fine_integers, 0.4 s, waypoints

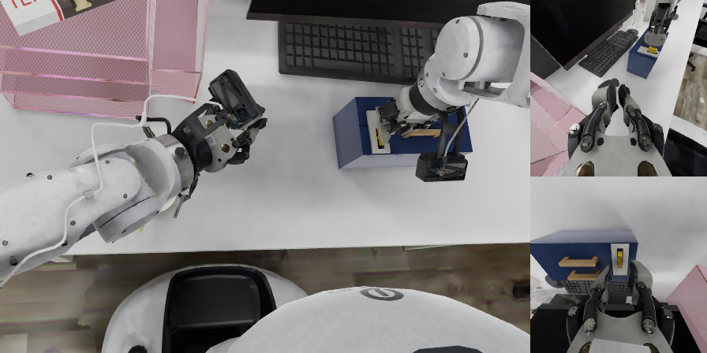R 383 -208 159, -11 -1 -99, -5 100 0, 30. L 379 32 193, 50 -81 -31, -85 -53 0, 0. Camera 151 189 851, 20 -24 -95, -4 -97 24
38255,-20786,15874,719,-30309,85,3005,37858,3153,19292,18943,-10474,13727,0

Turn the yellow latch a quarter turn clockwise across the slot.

38125,-20703,13711,712,-30300,83,3056,37852,3152,19291,18959,-10470,13719,0
